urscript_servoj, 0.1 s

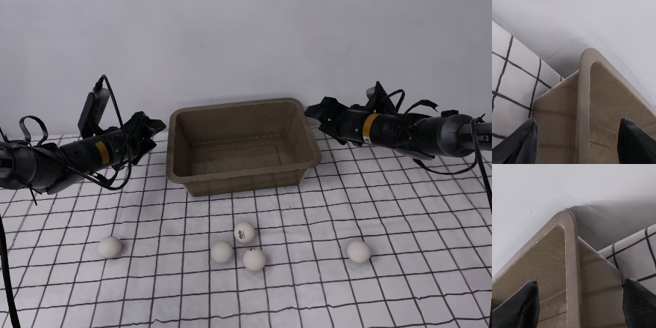R joints 8 126 -81 -63 -30 106, 564 -121 102, 72 57 -41, 4 -62 -79, 48. L joints 5 117 -63 58 -40 -102, 523 227 109, 80 -45 -40, 9 -56 82, 48. Camera 10 16 551, 69 3 -73, 0 -100 -4
servoj([0.1313, 2.2029, -1.4154, -1.0950, -0.5271, 1.8453]) # right
rq_move(132) # right
servoj([0.0896, 2.0387, -1.1052, 1.0080, -0.7007, -1.7829]) # left
rq_move(132) # left

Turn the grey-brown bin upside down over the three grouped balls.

servoj([0.0882, 2.0355, -1.1036, 1.0136, -0.7154, -1.7868]) # left
rq_move(134) # left
